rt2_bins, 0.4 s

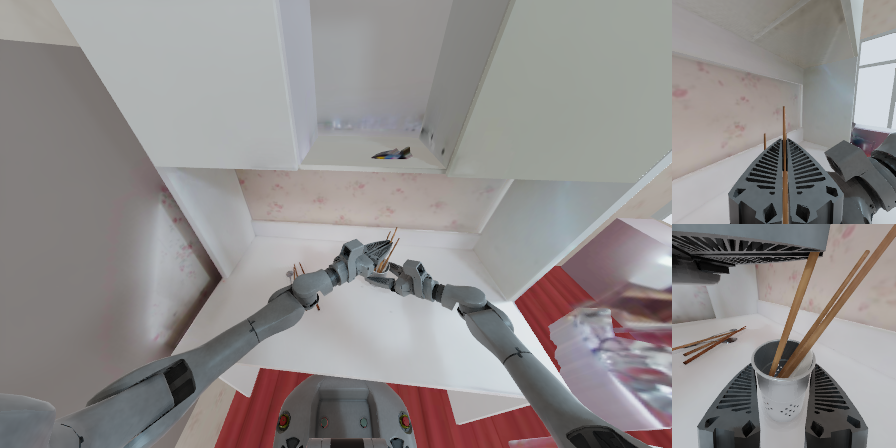R 546 -131 56, 63 68 -37, 73 -68 0, 100. L 540 -160 214, 58 -81 -4, -81 -58 1, 5. Base. Camera 55 23 699, 78 1 -62, 0 -100 -1

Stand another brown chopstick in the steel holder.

0 128 128 128 128 128 128 52 127 129 115 128 128 128 253 128 128 128
